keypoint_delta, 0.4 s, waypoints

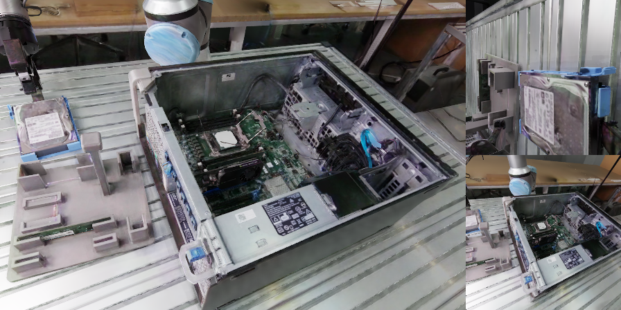R -361 444 491, 40 59 -70, -29 81 51, 90. Camera 494, 12 74 66, 99 -16 0

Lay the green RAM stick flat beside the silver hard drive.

R501443498487569521465527559
